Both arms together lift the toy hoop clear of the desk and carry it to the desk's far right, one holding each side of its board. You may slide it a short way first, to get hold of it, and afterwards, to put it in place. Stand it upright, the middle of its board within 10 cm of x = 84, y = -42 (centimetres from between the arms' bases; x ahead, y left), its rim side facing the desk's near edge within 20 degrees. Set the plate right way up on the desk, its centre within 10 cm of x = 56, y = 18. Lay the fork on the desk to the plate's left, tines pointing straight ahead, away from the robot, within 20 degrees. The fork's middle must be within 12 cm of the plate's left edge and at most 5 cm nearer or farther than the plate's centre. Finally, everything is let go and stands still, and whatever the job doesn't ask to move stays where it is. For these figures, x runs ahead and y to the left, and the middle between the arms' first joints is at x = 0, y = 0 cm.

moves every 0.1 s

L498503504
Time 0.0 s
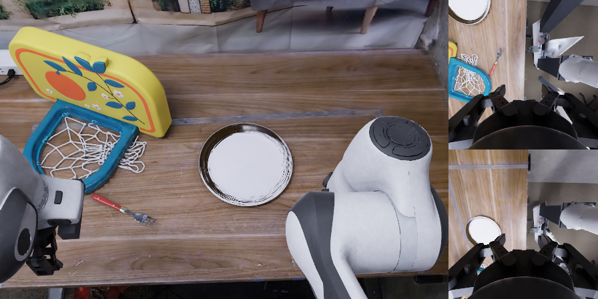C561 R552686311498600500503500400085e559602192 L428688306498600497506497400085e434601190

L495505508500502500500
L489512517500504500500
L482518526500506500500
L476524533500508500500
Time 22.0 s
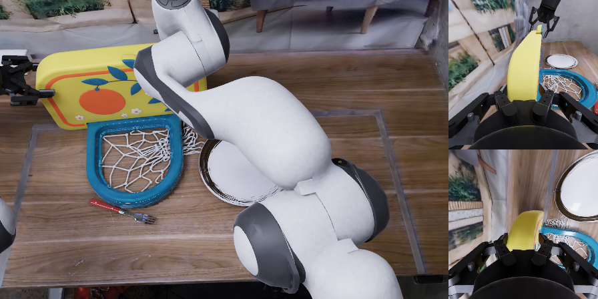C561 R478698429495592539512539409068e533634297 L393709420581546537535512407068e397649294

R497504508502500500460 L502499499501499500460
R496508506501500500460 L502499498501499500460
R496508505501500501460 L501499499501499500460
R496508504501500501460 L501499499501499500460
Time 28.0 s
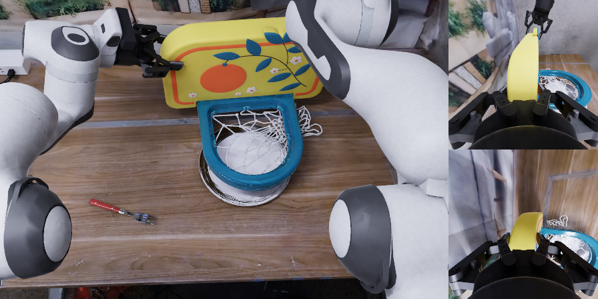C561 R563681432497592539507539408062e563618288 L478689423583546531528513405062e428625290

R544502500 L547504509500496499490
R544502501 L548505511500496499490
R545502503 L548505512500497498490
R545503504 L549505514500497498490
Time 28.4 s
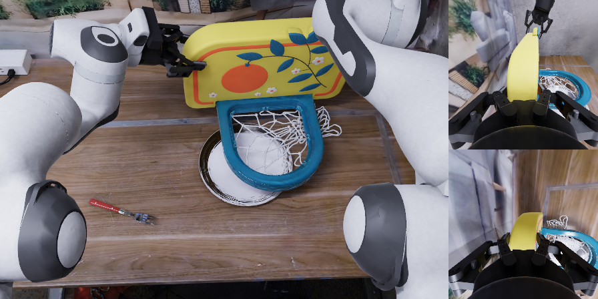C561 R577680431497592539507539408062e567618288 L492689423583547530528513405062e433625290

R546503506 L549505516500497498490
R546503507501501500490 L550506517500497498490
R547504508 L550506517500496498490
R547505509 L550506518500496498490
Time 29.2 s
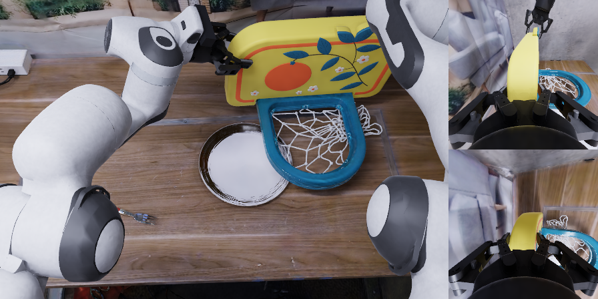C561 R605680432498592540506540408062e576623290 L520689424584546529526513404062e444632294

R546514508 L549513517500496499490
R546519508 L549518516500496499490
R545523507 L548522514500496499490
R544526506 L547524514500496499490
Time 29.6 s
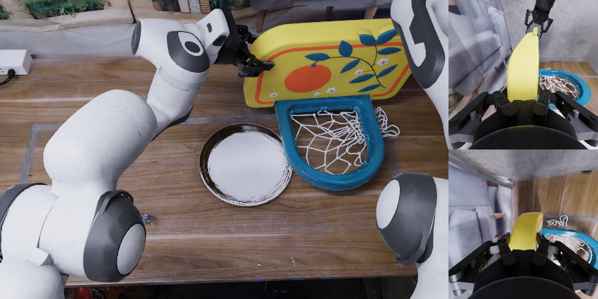C561 R618683432498592540506540408062e581629293 L533692425584546529526513404062e450638296

R539529507 L542528514501496499490
R533531508 L536530515501496499490
R522525509 L525524516501496499490
R512526510 L516524517501496499490
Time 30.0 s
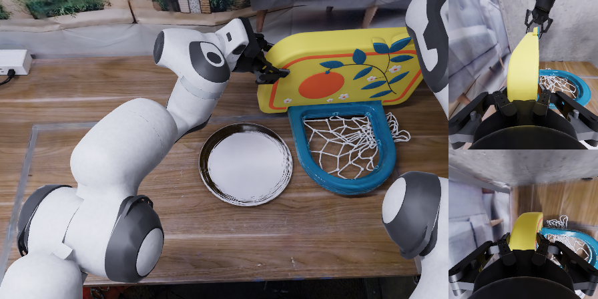C561 R627690432498592539506539408062e585634295 L542699425584547529526512404062e455646298

R506524510 L509523518501496499490
R503524510 L507523517501496499490
R503519509 L506518516501496499490
R503518508 L506516515501496499490
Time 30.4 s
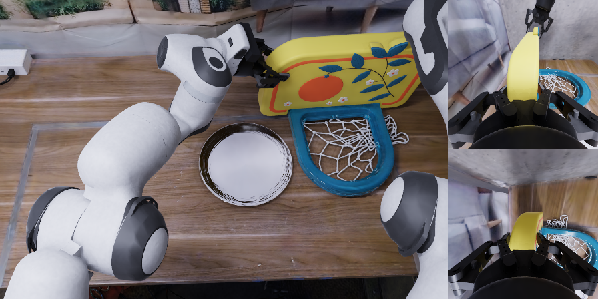C561 R627695433498592539506539408062e586637296 L542705426584547529526512404062e456650299

R503517507 L506514514502496499490
R503517507 L506513513502496499490
R503517506 L506514513502496499490
R503517506 L506513512502496499490
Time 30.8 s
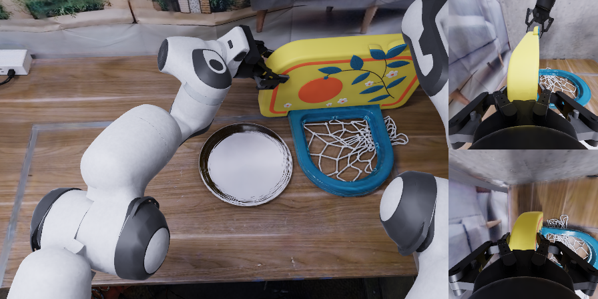C561 R628697434498592539506539408062e586638297 L542707427584547529527511404063e456652300

R503519506 L506514512502496499490
R503522506 L506516511502496499490
R503522506 L506515511502497499490
R503521506 L506515510502497499490
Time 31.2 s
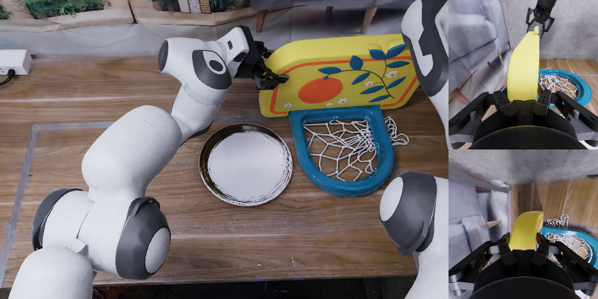C561 R628697434498592539505539408062e586638297 L542708428584546529527511404063e456654300

R502520506 L506513510502497499490
R502520505 L505512509502497500490
R502519505 L505511508502497500490
R502519505 L505511508502497500490
R502519505 L505511508502497500490
R502519505 L505511508502497500490
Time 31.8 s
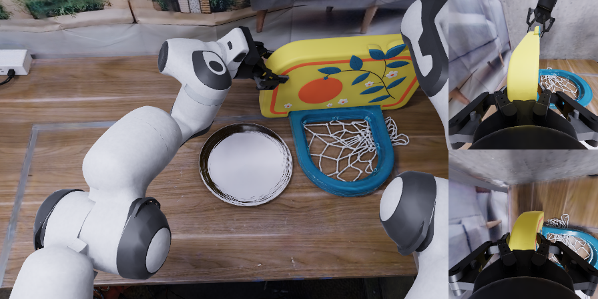C561 R628697434498592540505540408062e586639297 L542708428584546529527511404063e457655300

R502519505501500500523 L505511508502497500522
R502519505501500500523 L505511508502497500522
R502519505501500500523 L505511508502497500522
R505519504501500499517 L505512507504499501516
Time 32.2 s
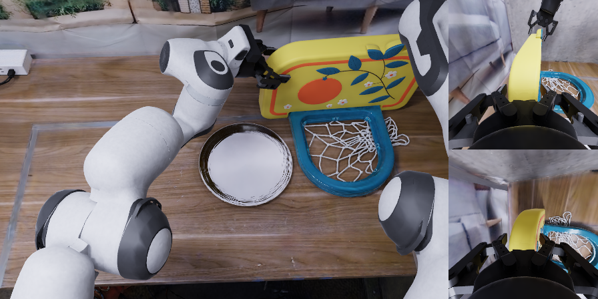C561 R625699435496592540505540409081e586639298 L543707429584545531531509405082e457656300

R510516502500500498508 L502516504504501502507
R511510499 L500515503504501502500
R510503498 L498510502504502502500
R509497498 L498503501503502502500
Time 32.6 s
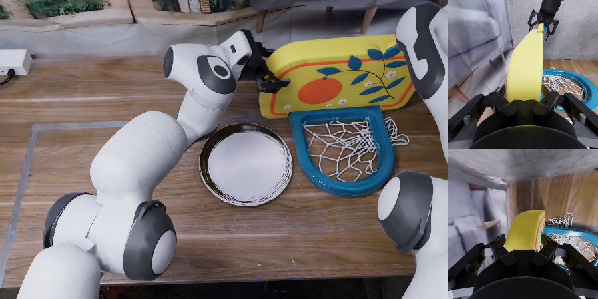C561 R627703435496591540504540409085e586641298 L544712430583545532531511405085e458659301

R506495499 L499498500
R503496499 L499496499
R501497499 L499498497
L499500496
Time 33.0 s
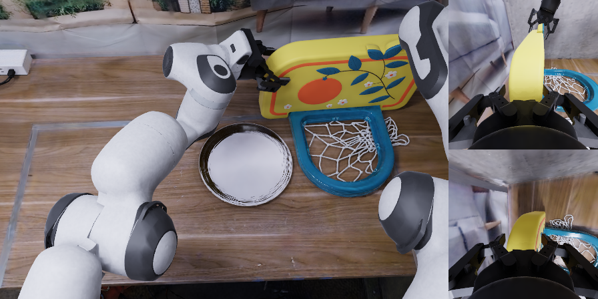C561 R628702436497591541505541409085e587641298 L544711431583545533530513406085e458660301

R499494497 L495499495
R499488496 L491496493
R498474492 L481491490
R497461488 L472485486
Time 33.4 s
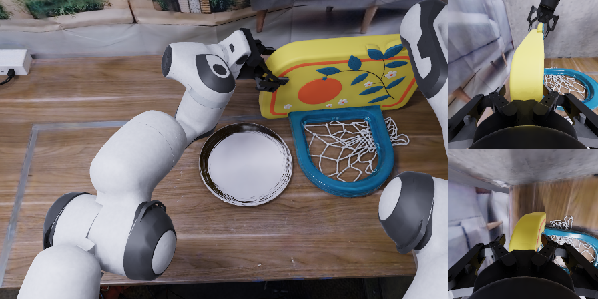C561 R629699436498591542506542409085e587640298 L542710431583545533530515406085e457658301

R497464487 L473486485
R495466478498498500500 L469483479
R493473470498497501500 L469483472497502501500
R488484458497495501500 L471485460497503504500
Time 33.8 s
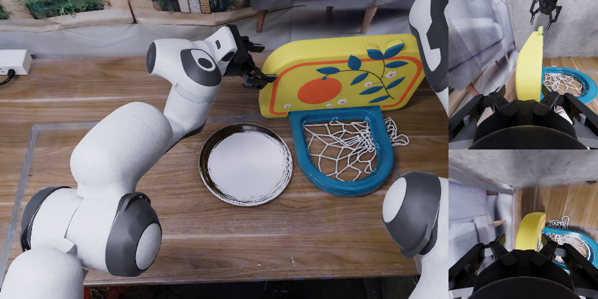C561 R629688433498591542508542410085e586634294 L534706430582546534530515406085e453649299

R483491448496493501500 L474487450497505507500
R478495443496491502500 L478489441497506509500
R474497440497490502500 L480492435497507511500
R472498439498490502500 L477496435497507512460
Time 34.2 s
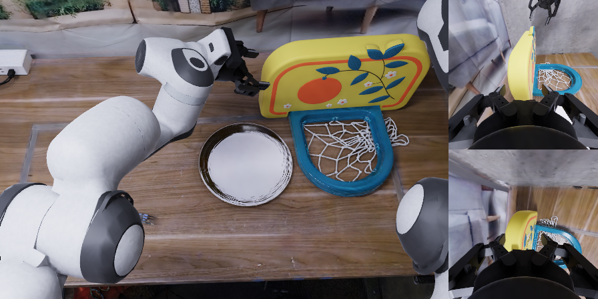C561 R627685421496592538516538409085e584622286 L529703420580551530525516405083e449635294

R472498438498491502500 L472501437497507514460
R471500438499491502500 L463507443497507515460
R470501439499491502500 L457512449497507516466
R464508447499491502465 L453516453497507515476
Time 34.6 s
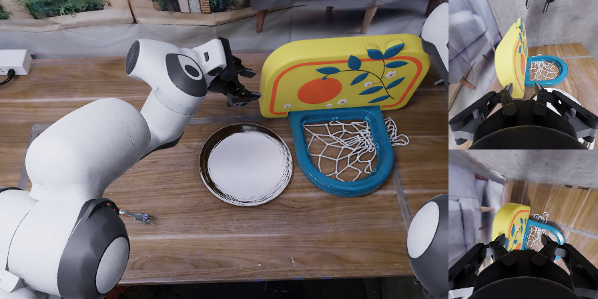C561 R623684407493593536525536410083e581612276 L522704408575561525518518403048e447624287

R460514454499491502465 L452517456497508515486
R454521462499491501468 L452517457497508514495
R451526468499491501477 L453517458498508514500
R451529471499491501487 L454516458498508514500
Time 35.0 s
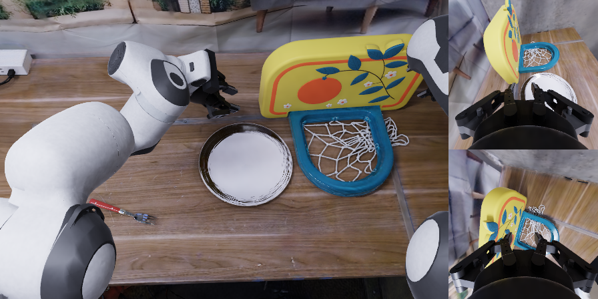C561 R613689399490594533534534413052e577606270 L509709401567571521510518402038e444618283

R451529472499491501500 L455515458498508514500
R453529473499492501500 L455515458497508514500
R453528473499492501500 L455514459497508513500
R453527473500492501500 L455515459498507513500
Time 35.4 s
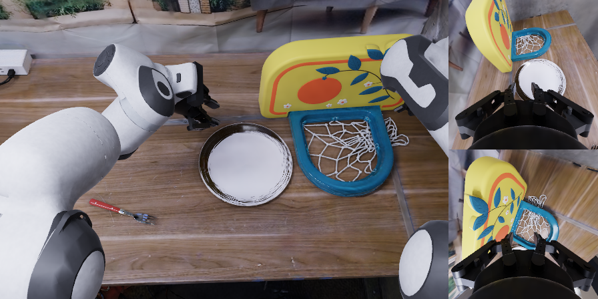C561 R601698394487595530543532416050e574604267 L497713394559579516502518402038e442614279

R453527473500492501500 L455515459498507513500
R454527472499492500500 L456515459498508514500
R454527472499491500500 L456514459498508514500
R455527473499491500500 L456514460498508513500
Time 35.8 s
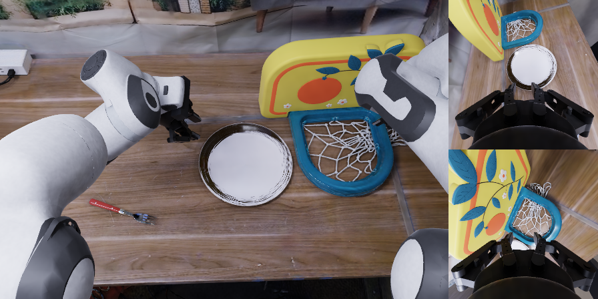C561 R590705390485595527551531420050e571603266 L485718387549586512495517402038e441611275

R455527473499492500500 L456513460498508513500
R456527473499492500500 L456514460498508513500
R456527473499492500500 L457514460498507513500
R457527472499492501500 L457514460498507513500
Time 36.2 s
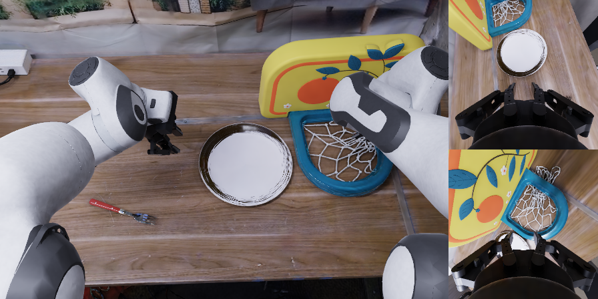C561 R578713385483596524559529425050e569602266 L473723379539592508487514402038e439608271

R457527472499492501500 L458513461498507513500
R458527472499492500500 L458513462499507514500
R458527473500492500500 L458513463499508514500
R458527473499492500500 L458514464500507514500
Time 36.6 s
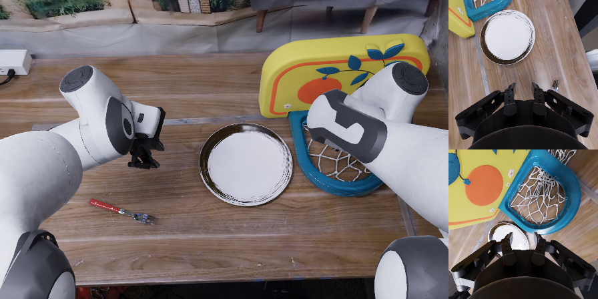C561 R566721380482596521566528430050e567602266 L461727371528596503479509403038e438606268

R458528473499492500500 L459514465500507513500
R459528473499492500500 L459514465501507513500
R459529474499492500500 L460514465501507513500
R461531475499493500500 L460513465501507514500
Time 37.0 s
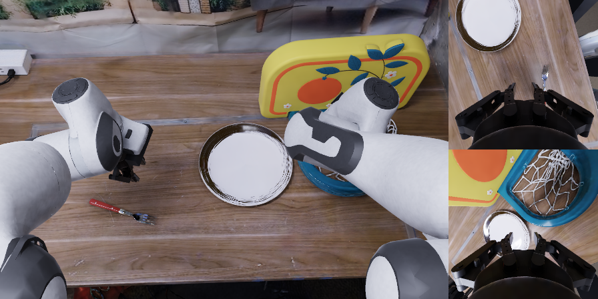C561 R555727374480596518573526436050e565602267 L448732364516599501473505404038e437604266

R462534477499493500500 L461513465501507514500
R469539478499495500500 L463514466500506513500
R475544480499496500500 L466516468500505512500
R482547481 L473522471501504509500
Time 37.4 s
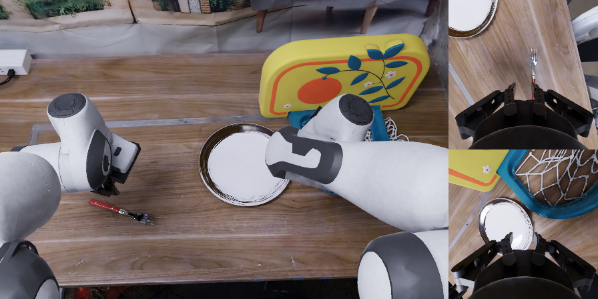C561 R545736370479597516576526441050e564604270 L437737357504600499466501406038e436603264

R487546483 L480526475501503506500
R491538485 L488524480501502504500
R495528488 L493524484501502503500
R497520490 L495523488
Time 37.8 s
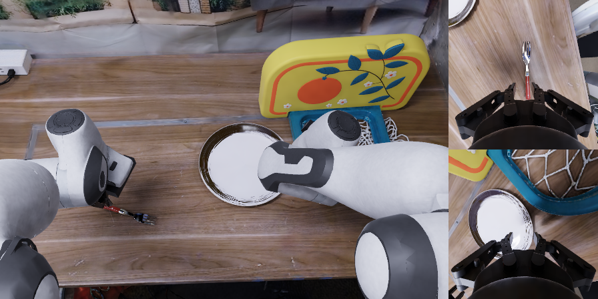C561 R542746368479596515576526441050e565608276 L433743353501600499466500406038e435604265

R499514491 L495522490
R499512491 L496520491
R500511490 L496517492
R500510490 L496514492
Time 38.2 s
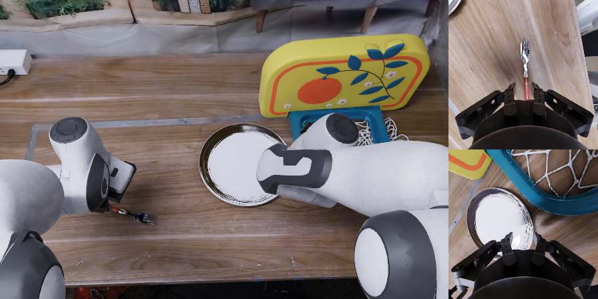C561 R542748368478596516576527441050e565609277 L432747352500600499466499406038e436605267

R500509490 L496513492
R501508490 L496513492
R501508490 L497513492
R501507490 L498512492
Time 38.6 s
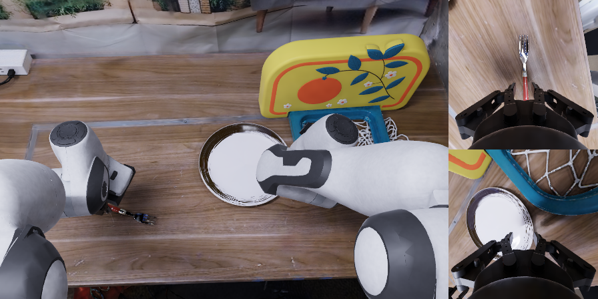C561 R542748368479596516576527441050e565609277 L431750351500600499465499406038e436606269

R501507490 L499510493
R501507491 L500507493
R500504494 L501505493
R500502497 L501504494
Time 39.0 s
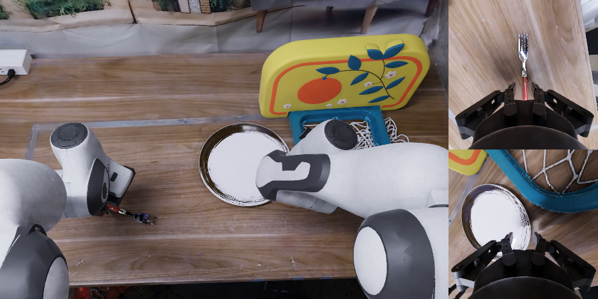C561 R542750365479597515577526441050e565609277 L430751351500600499465499406038e436606270

L501504494
L501504494
L502503495
L502501497
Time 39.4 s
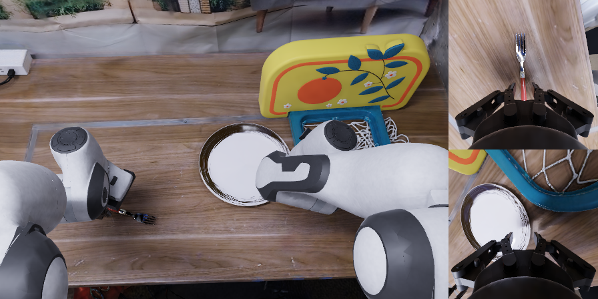C561 R542750365480597515577526441050e565609277 L430752350500600500464500407038e435607270

hold
hold
L500498500
L499498500
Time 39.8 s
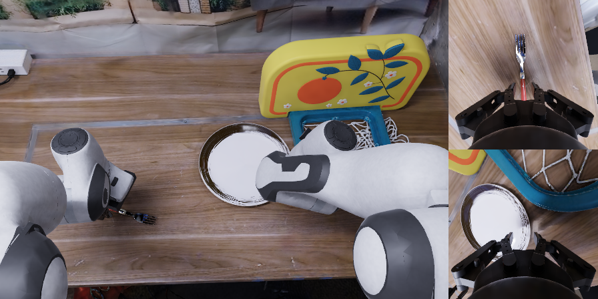C561 R542750365480597515577526441050e565609277 L431752349500600500464500407038e435607270

L499498500
L499498500
hold
hold
hold
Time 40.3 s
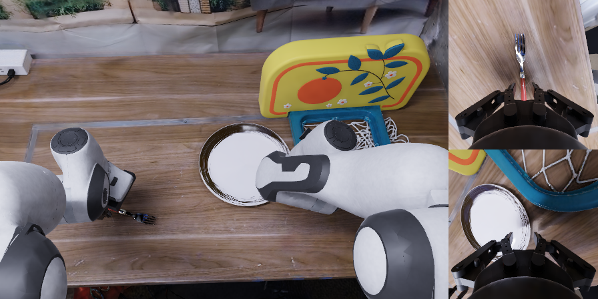C561 R542750365480597515576526441050e565609277 L430752350500600500464500407038e435606269

hold
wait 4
R499502501 L501502501499497500500
R499504503 L502504503499495500500
R498506505 L502506505499493500500
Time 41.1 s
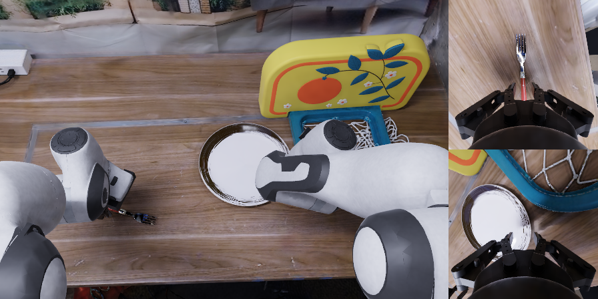C561 R542750366480597516577526441050e565609278 L430752350500600500466500406038e435606269

R499509505 L502509505499495500500
R499512504 L502512505499496500500
R500514503 L502514506
R500516503 L502516506
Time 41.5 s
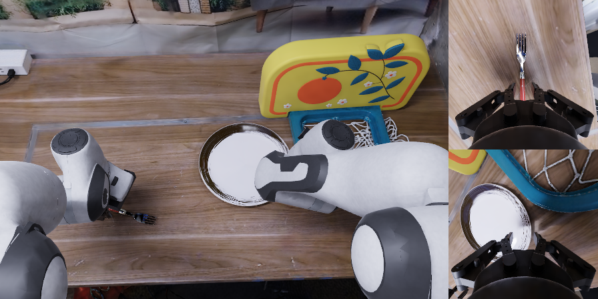C561 R541751366480597515577525441050e565610278 L430753349500600499468499405038e435607270

R500516504 L503517508
R500514504 L503514509
R499512504 L503513510
R499511504 L503512510
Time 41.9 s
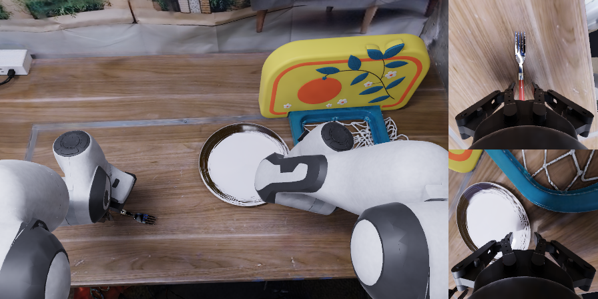C561 R541753366480597515577525441050e565611280 L430755349499600499468498405038e436608271

R500511504 L503512510
R500511504 L503512510
R500511504 L503513510
R500512504 L503513510
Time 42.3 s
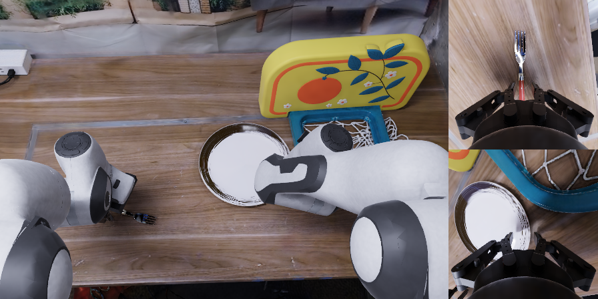C561 R541755366480597515577525441050e565612281 L430756349499600499468498405038e436608272

R500512504 L503513510
R500512504 L503513510
R500512504 L503513509
R500511504 L503513509
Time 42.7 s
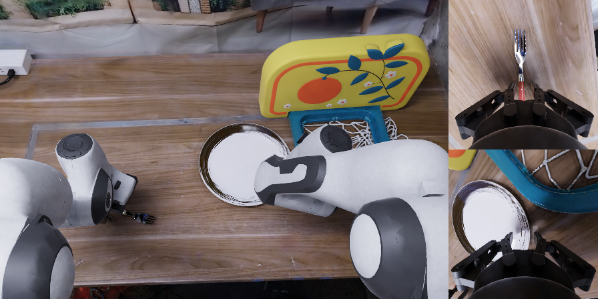C561 R542756366480597515577525441050e566613282 L430758349499600499467498405038e436609273

R500511504 L503513509
R500511504 L503513510
R500512504 L503515509
R500512504 L503516509
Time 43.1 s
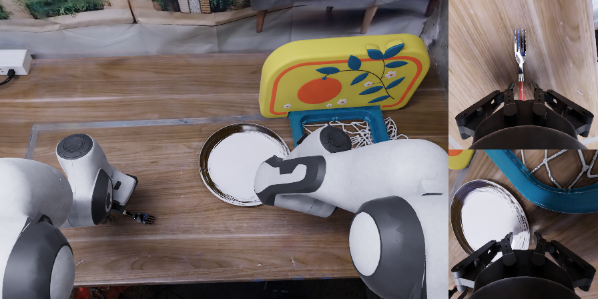C561 R542757366480597515577525441050e566613283 L430758349499600499468499405038e436609274

R499514504 L503518509
R499515504 L503519509
R499516504 L502520509
R500500500 L500500500500500500500
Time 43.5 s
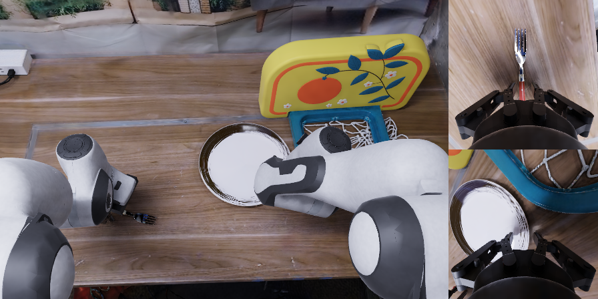C561 R542757366480597515577525441050e566613283 L430758349499600499468499405038e436609274

R500500500
hold
hold
L500500500
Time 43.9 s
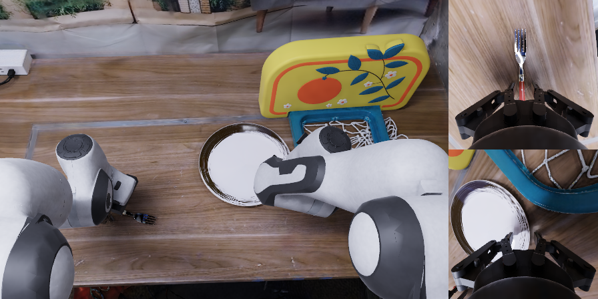C561 R541757366480597515577525441050e566613283 L430758349499600499468499405038e436609274

hold
R501501499500500500460 L500499500500500500462
R500501499500500500460 L500499500500500500462
R500501499500500500460 L500500500500500500466
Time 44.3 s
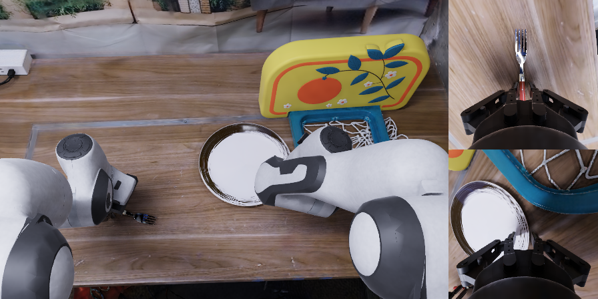C561 R542757366480597515577525441033e566613283 L431757349499600500467499405020e436609273

R499502499500500500462 L500501499500500500475
R499502499500500500472 L500501499499500500485
R499502499500500500481 L500501499499500500487
R499502498499500500482 L500501499499500500487
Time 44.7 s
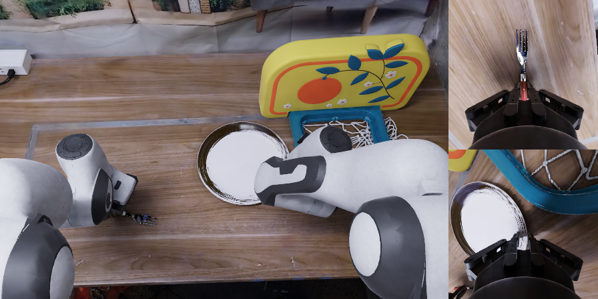C561 R542757366480597516577525441018e566613283 L430757349499600500467499405013e436609273

R499503498499500500482 L500501499499500500487
R499503498499500500482
R499503498
R499503498
R499502498
R499502498
R499498498503498505490 L500498499
